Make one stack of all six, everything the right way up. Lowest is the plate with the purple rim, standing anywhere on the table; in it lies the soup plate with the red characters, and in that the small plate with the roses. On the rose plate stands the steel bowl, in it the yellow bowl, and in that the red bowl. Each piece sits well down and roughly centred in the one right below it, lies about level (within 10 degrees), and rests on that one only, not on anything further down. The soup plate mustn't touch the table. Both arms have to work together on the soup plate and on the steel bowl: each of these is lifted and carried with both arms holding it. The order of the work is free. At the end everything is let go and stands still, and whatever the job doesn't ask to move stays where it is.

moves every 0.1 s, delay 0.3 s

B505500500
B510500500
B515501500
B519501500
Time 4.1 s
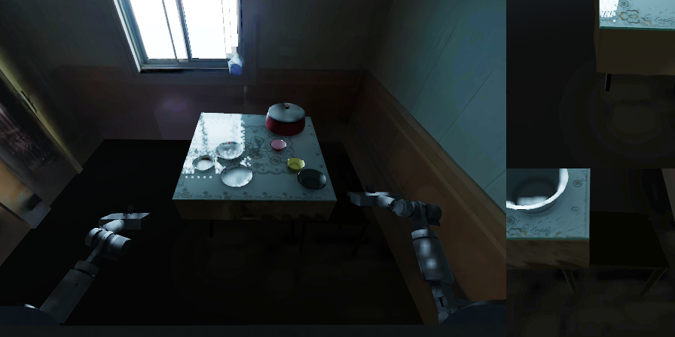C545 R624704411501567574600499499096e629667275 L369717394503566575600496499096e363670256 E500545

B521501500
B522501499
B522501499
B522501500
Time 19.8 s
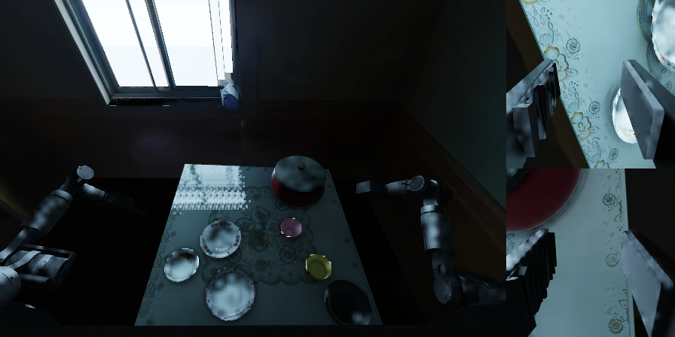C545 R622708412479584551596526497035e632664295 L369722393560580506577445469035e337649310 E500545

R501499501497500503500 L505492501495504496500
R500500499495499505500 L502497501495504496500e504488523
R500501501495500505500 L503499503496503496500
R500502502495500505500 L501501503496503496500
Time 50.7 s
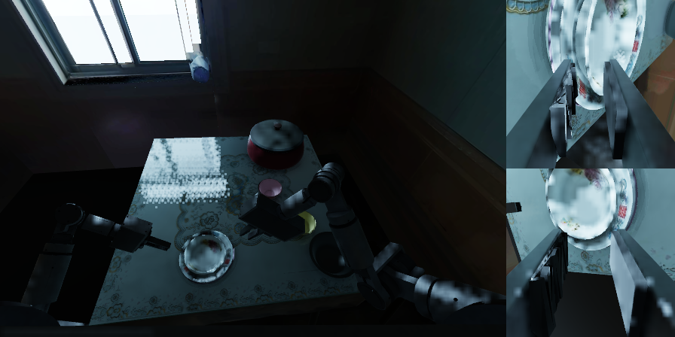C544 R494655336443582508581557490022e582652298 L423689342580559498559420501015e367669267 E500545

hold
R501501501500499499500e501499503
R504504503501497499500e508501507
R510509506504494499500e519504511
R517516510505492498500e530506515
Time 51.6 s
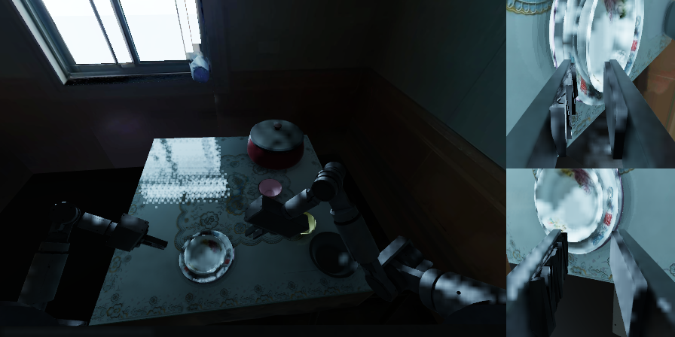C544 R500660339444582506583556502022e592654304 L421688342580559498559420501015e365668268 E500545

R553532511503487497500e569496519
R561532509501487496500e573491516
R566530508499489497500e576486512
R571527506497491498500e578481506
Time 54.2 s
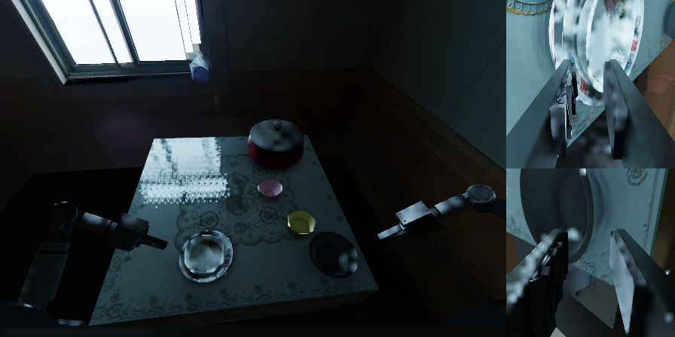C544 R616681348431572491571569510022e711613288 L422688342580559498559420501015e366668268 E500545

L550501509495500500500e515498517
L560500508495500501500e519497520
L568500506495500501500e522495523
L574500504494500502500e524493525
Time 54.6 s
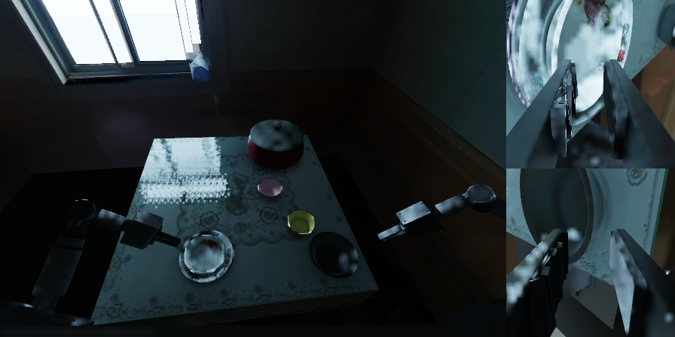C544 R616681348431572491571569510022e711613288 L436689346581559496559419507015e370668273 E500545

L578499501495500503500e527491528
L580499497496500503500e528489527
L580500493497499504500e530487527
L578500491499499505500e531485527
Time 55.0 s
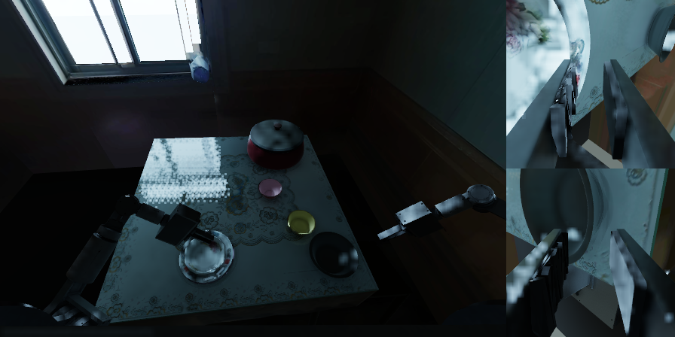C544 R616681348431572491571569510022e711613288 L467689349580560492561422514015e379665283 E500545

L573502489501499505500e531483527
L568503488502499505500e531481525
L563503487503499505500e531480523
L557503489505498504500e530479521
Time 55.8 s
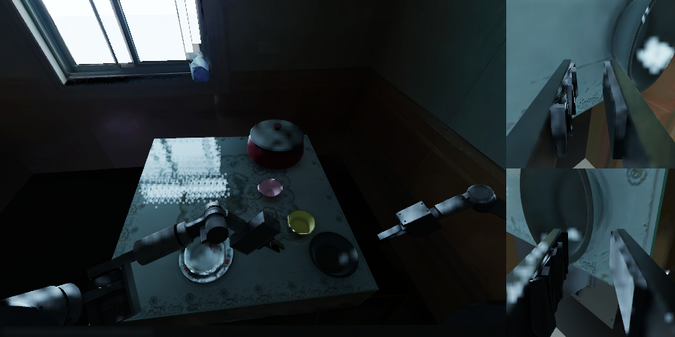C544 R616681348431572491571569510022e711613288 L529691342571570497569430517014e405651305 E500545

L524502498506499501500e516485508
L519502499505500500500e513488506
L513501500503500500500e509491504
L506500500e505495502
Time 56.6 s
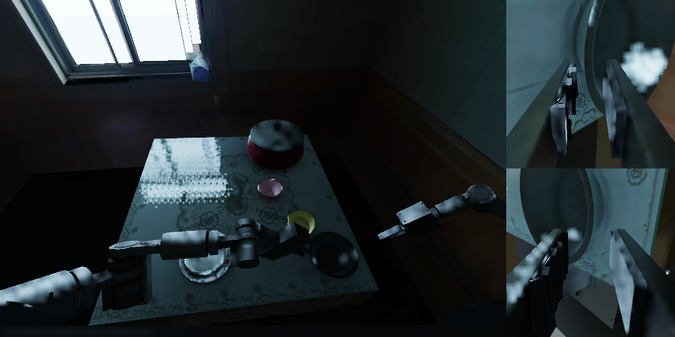C544 R616681348431572491571569510022e711613288 L549693340569572508571430510014e418640312 E500545

hold
R497504499500500500512 L502502500501500500520
R493508499500500500512 L503503500501500500520
R491509498 L504504499
R491508498 L504505499
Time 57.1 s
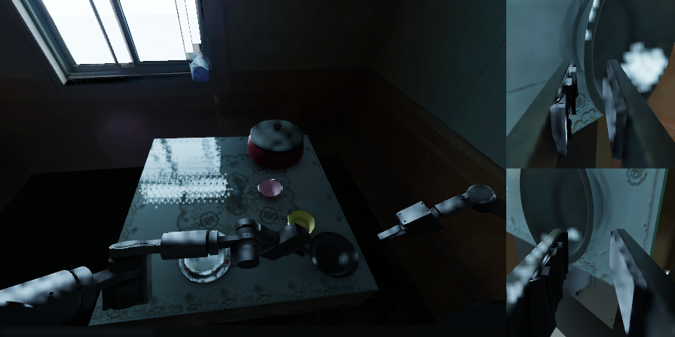C544 R616681348431572491571569510027e710613288 L549693340569572509571430509022e419640312 E500545

R491508498e493512500 L504505499
R491509498e492514499 L504504499
R491510497 L504504500
R491509498 L504504500e503494504
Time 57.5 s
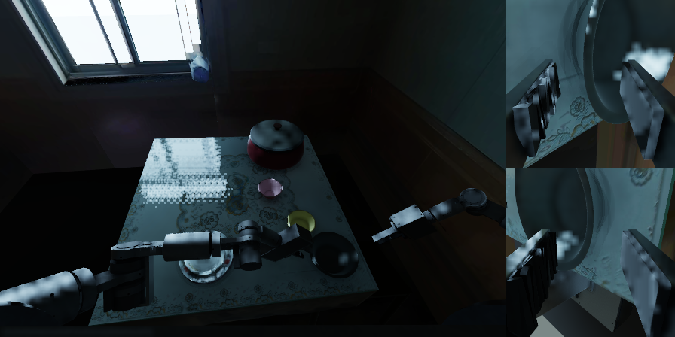C544 R612685348431572492571569510034e709615289 L551695340569572509571430509034e420639311 E500545

R491509498 L504504500e503494505
R491509498 L503504502
R491509498e492513499 L504504500
R491509498e491514498 L504504500
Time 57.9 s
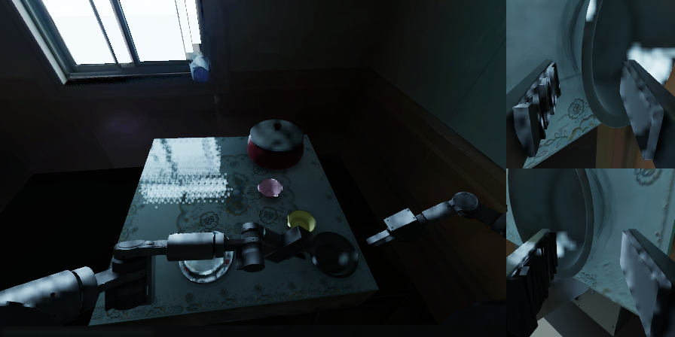C544 R608689347431572491571569510034e707620289 L553697340569572509571430509034e422638311 E500545

R491509497 L504504500
R491509499 L504504500
R491509499 L504504500
R491509498 L504504500e504494504
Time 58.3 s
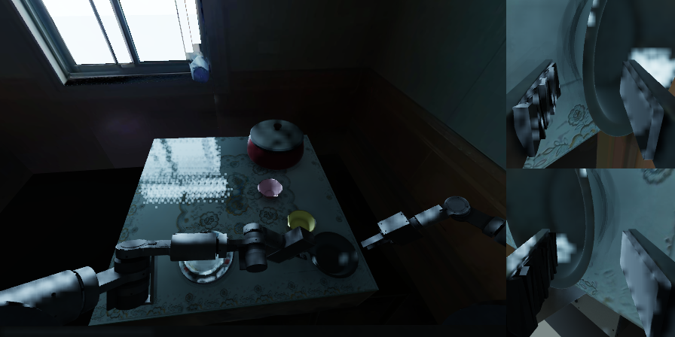C544 R605693346431572491571569510034e704624289 L554699340569572509571430509034e424637311 E500545

R491509498 L504504501e504493505
R491509499 L503504502
R495505499 L502501500
R495504499 L502502500
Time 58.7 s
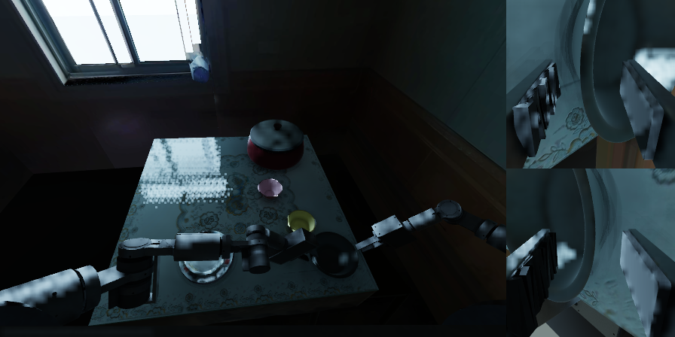C544 R601697346431572491571569510034e702626290 L556701340569572509571430509034e426635311 E500545

R494506499e493509499 L503503500
R495505499e494509498 L503502500
R494505499 L502502500
R494506499 L502502500e503494504
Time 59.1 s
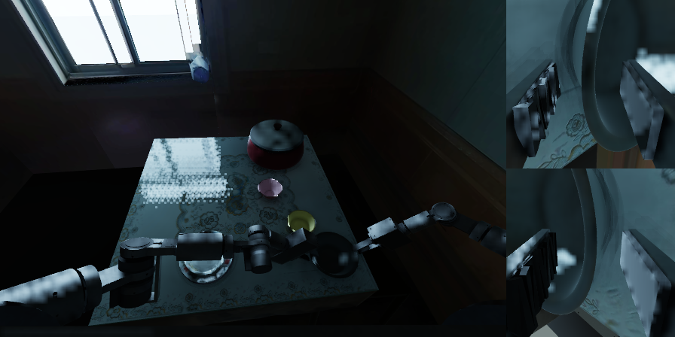C544 R598700345431572491571569510034e700628291 L557702341569572509571430509034e428634311 E500545

R495505499 L503502500e503493505
R496504499 L501502502
R497504500 L501502500
R498502500500500500466 L501501500500500500466
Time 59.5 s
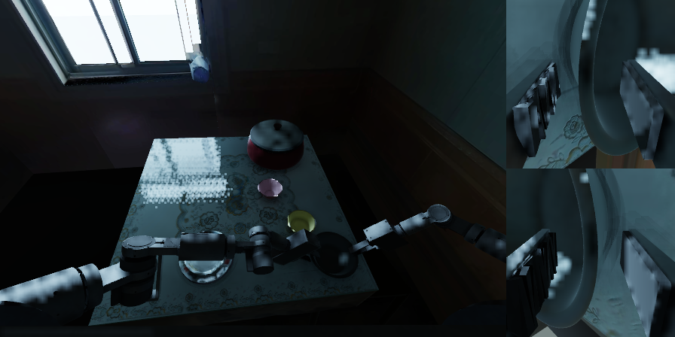C544 R596702345431572491571569510034e698631291 L558703340569572509571430509034e430633311 E500545

R499500500500500500466 L501500500500500500466
R500500500500500500491 L500500500500500500491
R500500500500500500491 L500500500500500500491
R500500500500500500491 L500500500500500500491
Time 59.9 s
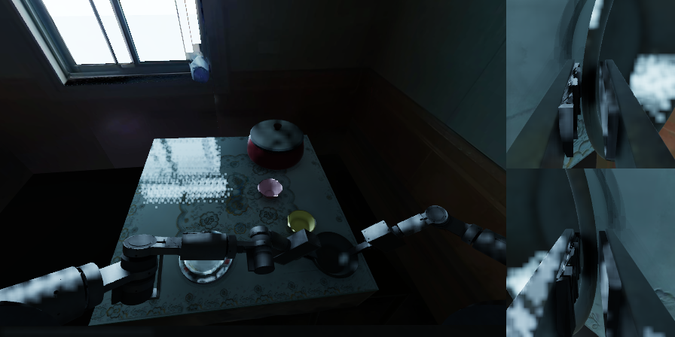C544 R595703345431572491571569510010e697632291 L559704341569572509571430510010e430632311 E500545

R500494500 L500494500
R500489500 L500489500
R500487500 L500486500
R500485500 L500485500
R500491501 L500491501
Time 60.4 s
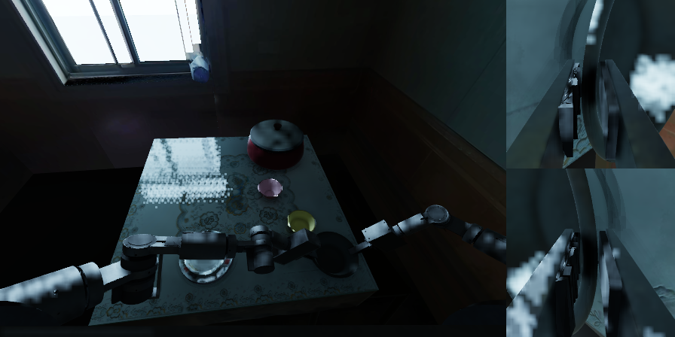C544 R595702345431572491571569510010e698631291 L559702341569572509571430510010e430632312 E500545

R500498501 L500498501e499495505
Le500496504
hold
hold
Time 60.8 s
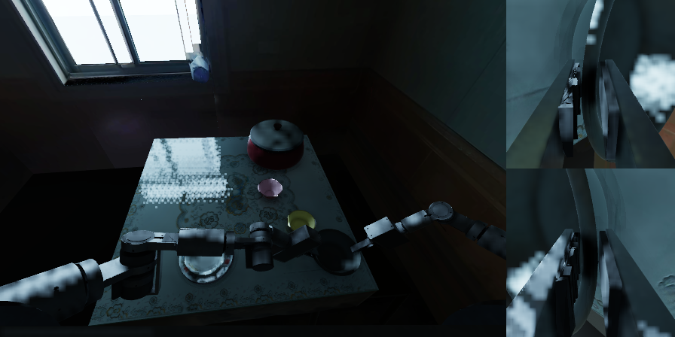C544 R595697345431572491571569510010e699630291 L559698341569572509571430510010e429631314 E500545

hold
R491494500 L491494500
R482488500 L483488500
R470480501 L470481501
R459474501 L459475501
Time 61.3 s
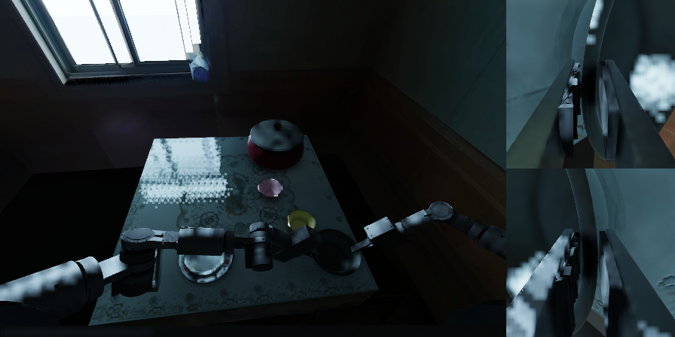C544 R594697345431572491571569510010e698630292 L558697341569572509571430510010e427631316 E500545

R456471502 L456472502
R455470502 L456472502
R455470502 L455472502
R455470501 L455472501
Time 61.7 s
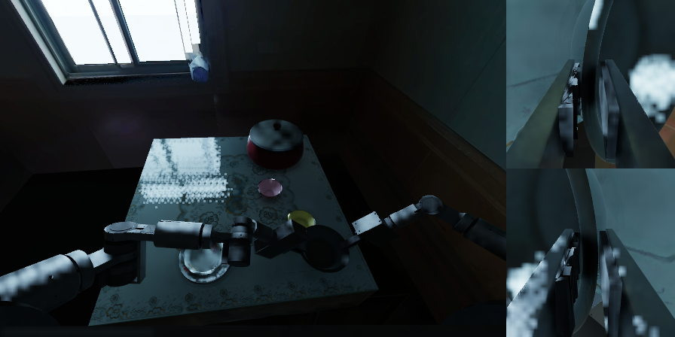C544 R580688344431572491572569510010e692633299 L544688340569572509571430510010e411634322 E500545

R454470501 L455472501
R454470502 L455472501
R462475502 L463477502
R470480501 L470481502
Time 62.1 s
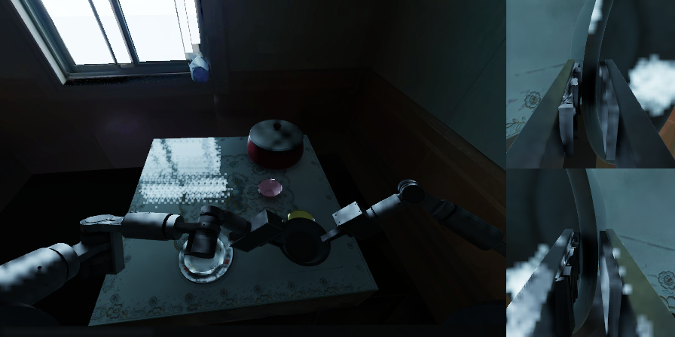C544 R560675344431572491572569510010e680636311 L524675340569572509571430510010e392634328 E500545

R479487501 L479488501
R486492501 L487494500
R487495500 L487496500
R487497500 L487498501
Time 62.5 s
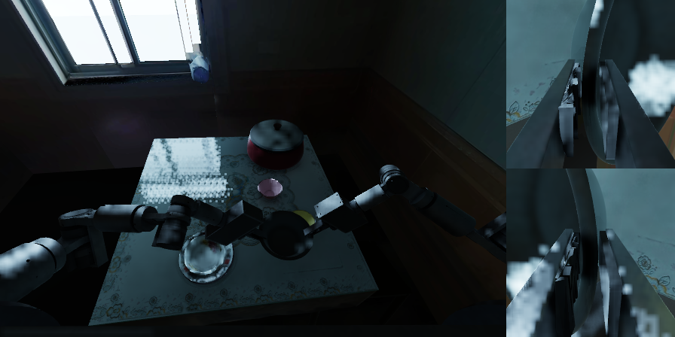C544 R545665344431572491571569510010e667637321 L509666340569572509571430510010e379633331 E500545

R487499500e485507502 L487500501e490507494
R487501500e484508500 L487502500500501500491e490509492
R487503499499501500490 L487504500
R487504499 L487504501501502500491
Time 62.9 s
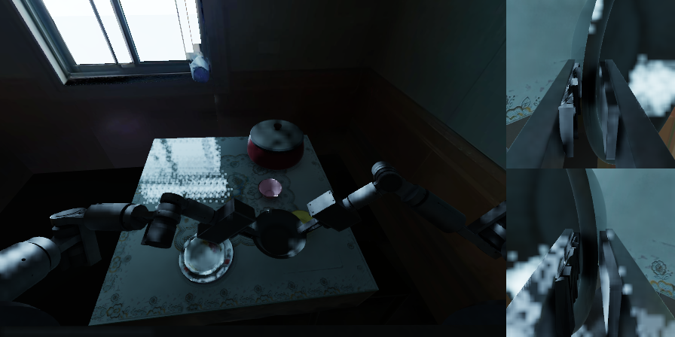C544 R539664344431572491571569510010e662638324 L503664340569572509571430510010e374633331 E500545

R487504499500502500490 L487505501
R488504499 L488505501
R489504499 L488505500500502500491
R488504499499502500490 L487505501e490507492
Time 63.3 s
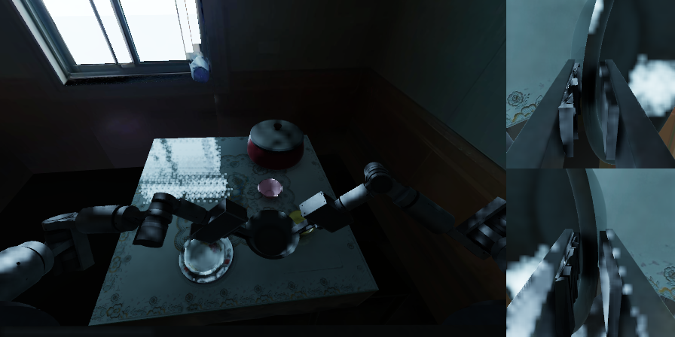C544 R533665344431572492572569509010e656640325 L497665341569572508571430509010e368635329 E500545

R487504499e487507498 L487505501e491509490
R487504499500502500490e487507497 L487505500500502500491
R487504499 L487505501
R488505499 L487505501500502501491
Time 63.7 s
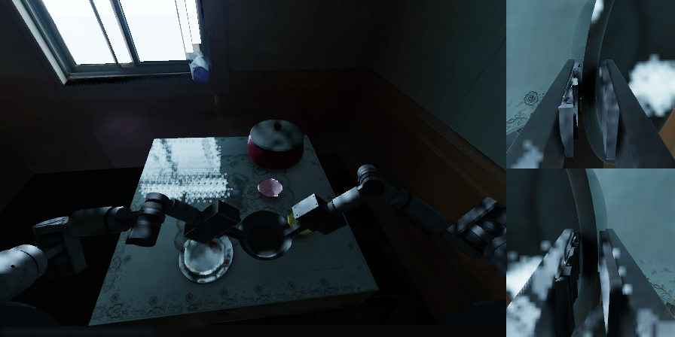C544 R528667344431572493572569508010e652642325 L492667341570571507571430507010e363636327 E500545

R488505499500502500490 L487505501
R489504499 L489504501e492507490
R489504499499502500490 L489505500500502500491e492509489
R488504499 L488505500
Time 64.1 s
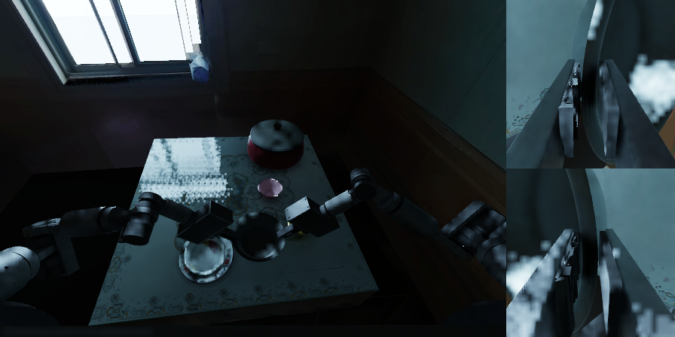C544 R523669343431572495572569506010e647644325 L487670341569572505572430506010e357637325 E500545

R487504499500502500490 L487505501501502500491
R487505499 L487505501
R488505499499502500490 L487505501500502500491
R488504499 L487505501
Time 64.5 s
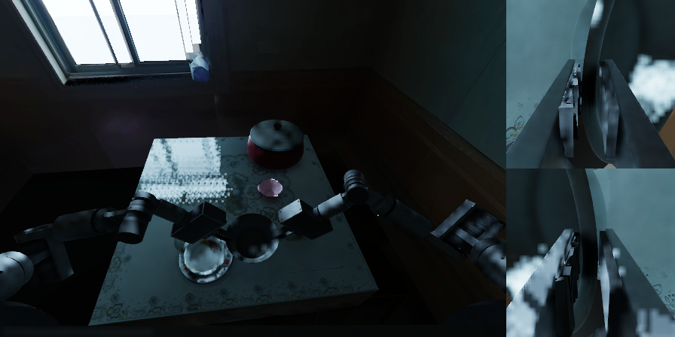C544 R518671343431572497572569505010e643645325 L481671342570572504572430504010e353638322 E500545

R487504499500502500490 L487505502501502500491e491505491
R489504499 L489505501500503500491e493506491
R489504498499502500490 L489505500
R488504499 L488505501501502500491
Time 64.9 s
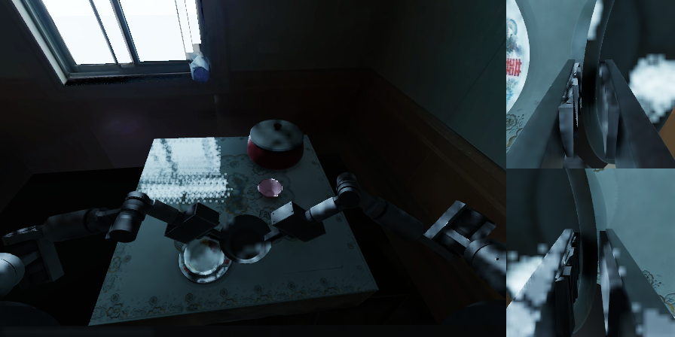C544 R512673342431572498572569503010e638646324 L476673342570572502572430502010e347638320 E500545

R487505499500502500490 L487505501
R487505499500503500490e487506494 L487505501501503500491
R487504498e487506493 L487505501
R487504498499502500490 L487504501500502501491e493503492
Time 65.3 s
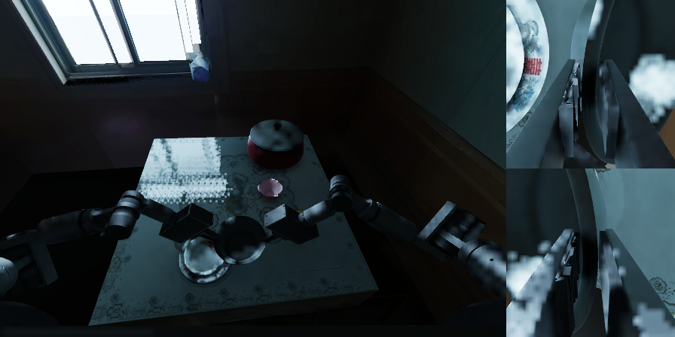C544 R507675342431572500572569501010e634647324 L471676343570571500571430501010e343639317 E500545

R487504499499502500490 L487505501500502501491e494505491
R489504499500502500490 L490505501500502500491
R489504498 L489504501
R488504499500502500490 L488504501501502500491
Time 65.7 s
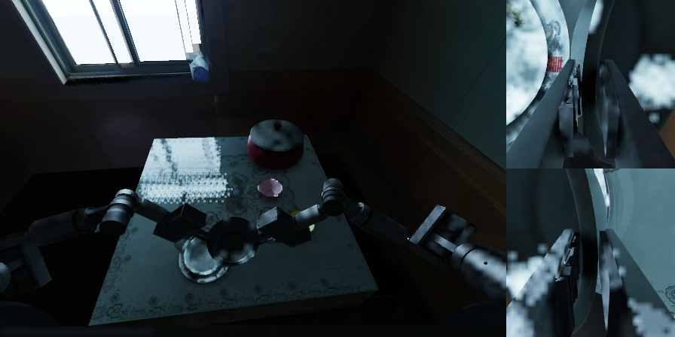C544 R501677341431572502572569499010e628649322 L465678343569572498572431499010e339638315 E500545

R488504499 L487505501
R487505498499502501490 L487505501500502500491
R487505499e487506492 L487505501e493503491
R488504499500502500490e486505492 L487505501500502500491e494504490
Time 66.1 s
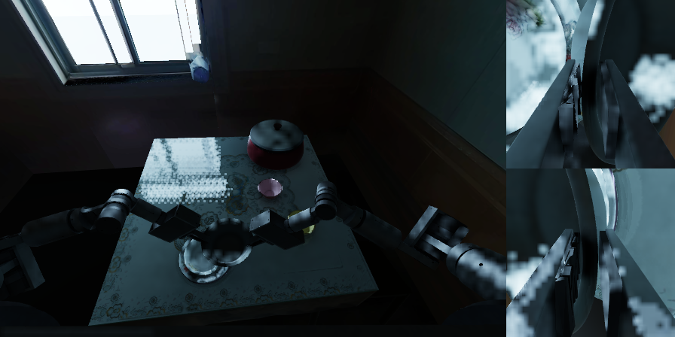C544 R496679341431572504572569497010e624650321 L460680343569572497572431497010e335638313 E500545

R487504498 L488505500
R489504499499502500490 L489504501500502500491
R489504499 L489505500
R488504499 L488505501
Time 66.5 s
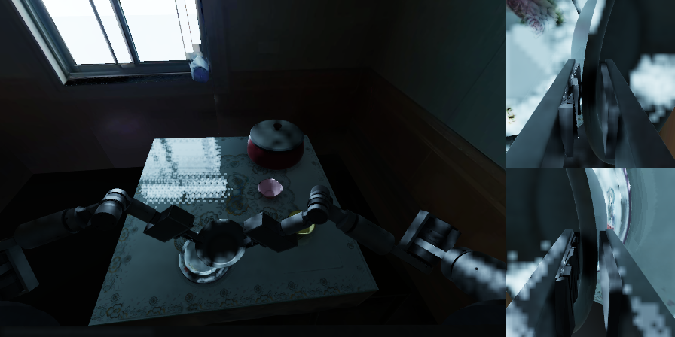C544 R491681340431572505572569495010e618652319 L455682344569572495572430495010e332638310 E500545

R487504499500502500490 L487505501501502500491
R487505499 L487505501
R487505499 L487505500e494502492
R488504499500502500490e486503492 L487505500500502500491e495503491
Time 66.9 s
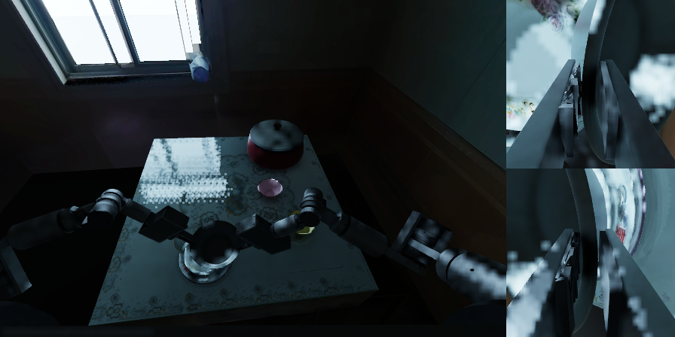C544 R485683340431572507572569494010e614652318 L450684344569572493571430494010e328637308 E500545

R488504499e486504490 L488505501
R489504499 L489504500
R490505499 L490506500
R490507499499501500490 L490508501500501500491
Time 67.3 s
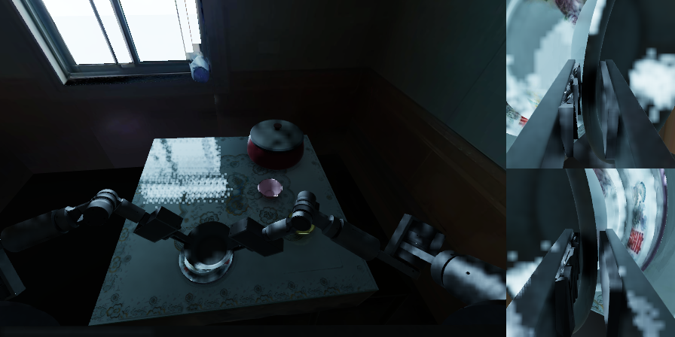C544 R480685339431572508572569493010e608653315 L444686344569572492571430492010e325637305 E500545

R491509500 L491510500
R493511500 L493511500
R496512499 L496512500
R499513499e497506490 L498513499
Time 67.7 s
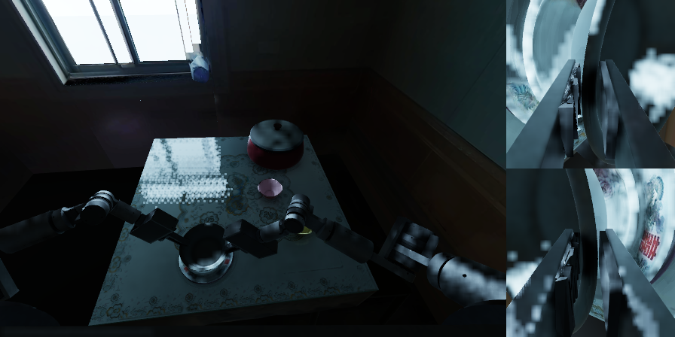C544 R475688339431572509572569492010e604653313 L440689345569572491571430492010e323636303 E500545

R499513500e498506489 L499514499
R499512500 L499512499
R500508499 L499508499
R500505499 L500506499e504506496
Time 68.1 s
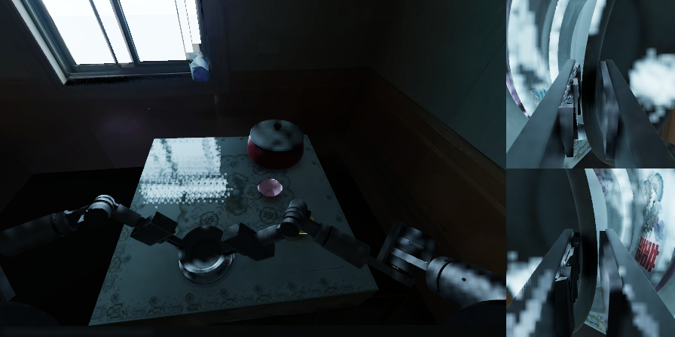C544 R474694339431572509572569492010e603655311 L438694345569571491571430492010e322637301 E500545

R500503500500501500514 L500503500501501500514e504505497
R500501500500501500510 L500501500500501500511
hold
hold
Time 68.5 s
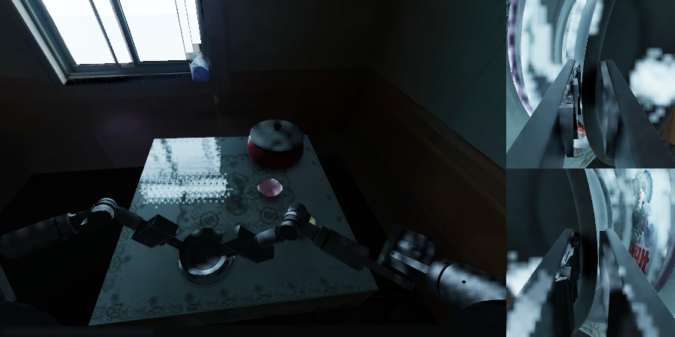C544 R474697339431572509572569491015e603655309 L438697344569572491571430491015e323638300 E500545

hold
hold
hold
R505495500 L495494500
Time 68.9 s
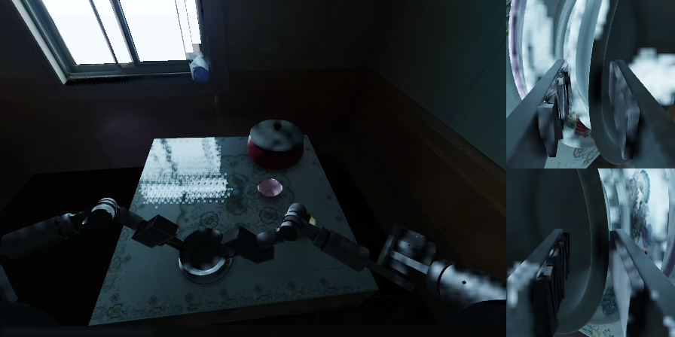C544 R474697339431572509571569491021e603656309 L438698344569572491571430491021e323638300 E500545

R510490499 L490489501
R517482498 L483482503
R523476497 L477476504
R526474498 L473473505
R527472498 L472472505
R522478498 L478478505
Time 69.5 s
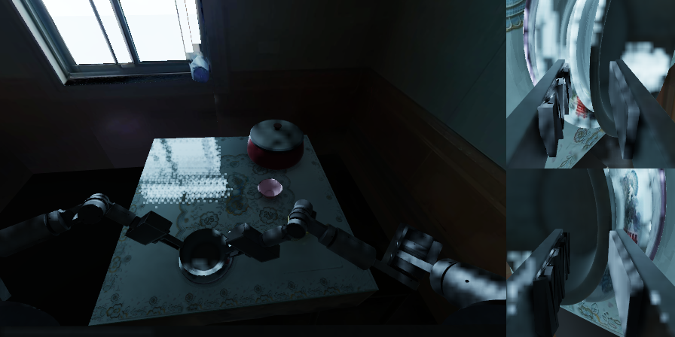C544 R479691338431572509572569491020e608656310 L432691345569572490571430491021e319635299 E500545

R516484499 L484484504
R508492500 L492492502
R502498501 L498498501
hold
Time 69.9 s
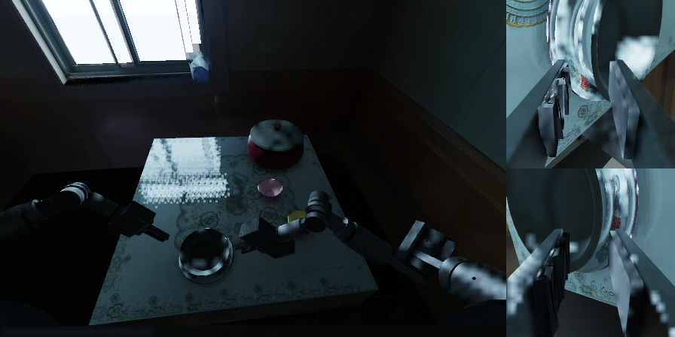C544 R490680337431572509572569491020e615656312 L422681346569572490571430491021e312629298 E500545

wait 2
R505501505e502500500
R519506520501501497500e507501498
R539511536501502494500e513502496
R557514547501502492500e520503494
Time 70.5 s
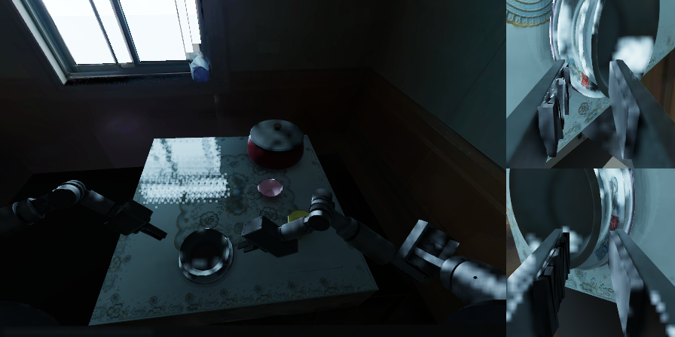C544 R491679337431572509571569491020e617656313 L421680347569572491571430491021e310628298 E500545

R573518551500502491500e525503493
R584519549499502491500e529503492
R591518543498501492500e530502491
R592515535497500493500e530501491
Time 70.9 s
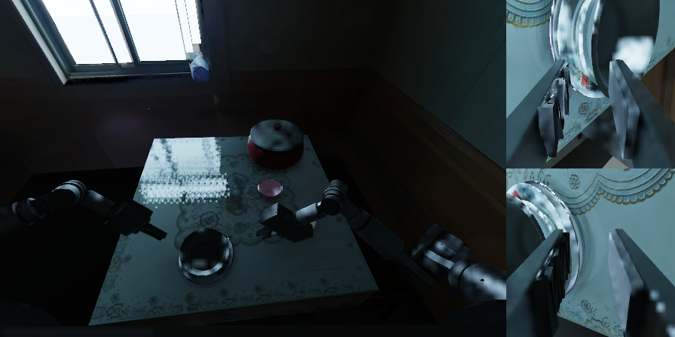C544 R511684354439579512578562491020e624657311 L421680347569572491571430491021e310628298 E500545

R586511525497500494500e528499492
R575507517498499496500e525499493
R557505510498499498500e519498494
R532502504e511499497
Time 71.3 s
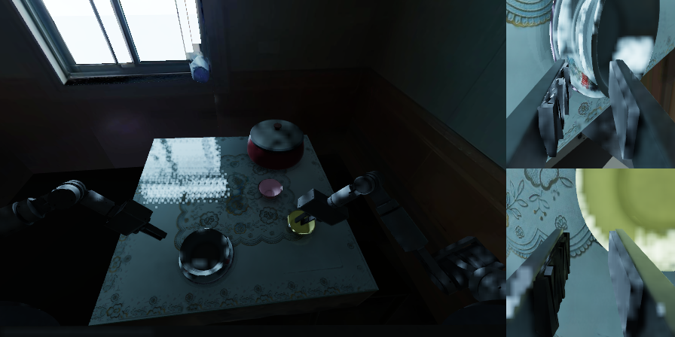C544 R551692372449586509585551489020e636657307 L421680347569572491571430491021e310628298 E500545

R511500501e504499499
R502500500
hold
hold
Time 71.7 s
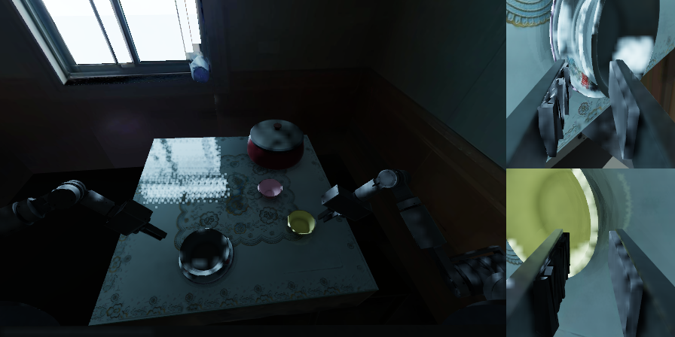C544 R571693376452587507587549489020e643657305 L421680347569572491571430491021e310628298 E500545

hold
R498505500500500499514
R496509501500500499514
R495510501
R494511500
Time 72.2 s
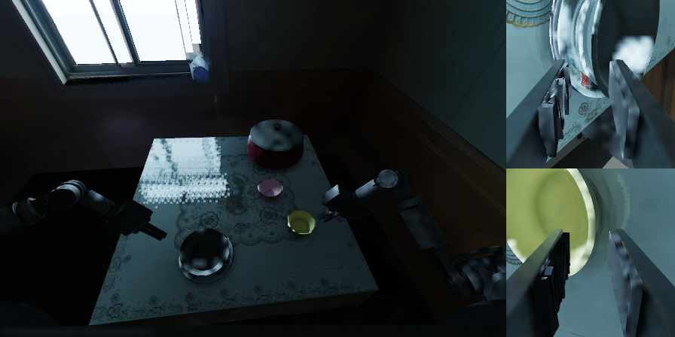C544 R571694376452588507587548489026e643657305 L421680347569572491571430491021e310628298 E500545

R494511500
R494510500
R494510500
R494511501
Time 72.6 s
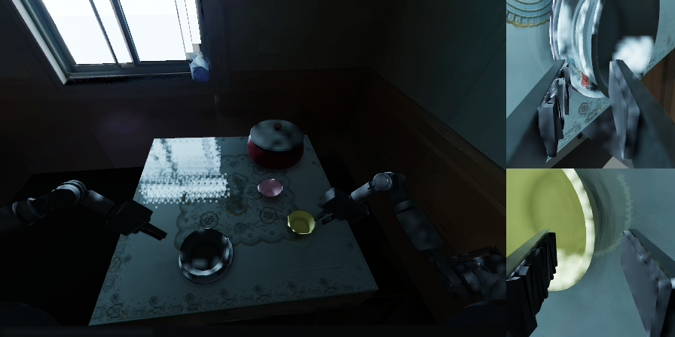C544 R569698376452588507587548489034e642658304 L421680347569572491571430491021e310628298 E500545

R495510501
R495510500
R496508500
R497505500
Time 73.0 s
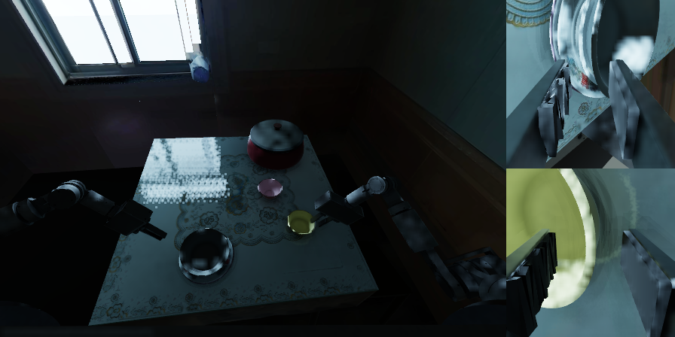C544 R566703377452588507587548489034e640658304 L421680347569572491571430491021e310628298 E500545

R498503500500500500466
R499501500500500500466
R500500500500499500492
R500500500500499500493
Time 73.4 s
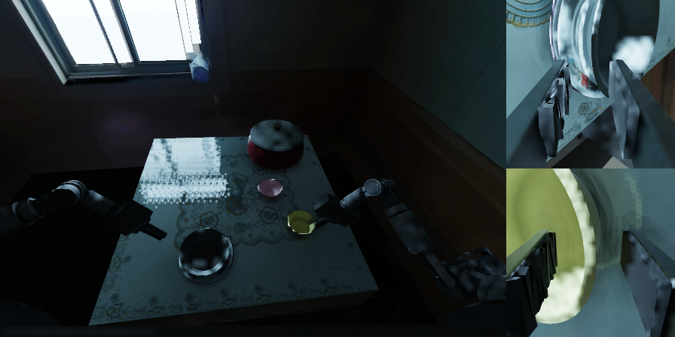C544 R565706377452588507587548489021e639659303 L421680347569572491571430491021e310628298 E500545

R500500500500500500493
R500500500500500500493
R498491499
R496482498
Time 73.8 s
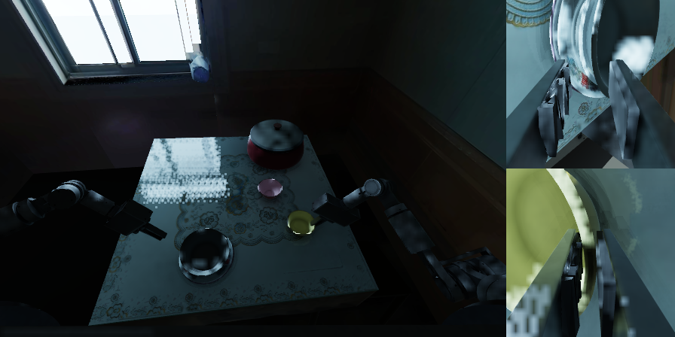C544 R564706377452588506587548489007e638659304 L421680347569572491571430491021e310628298 E500545

R486471496
R477463493
R473460492
R472459491
R473459491
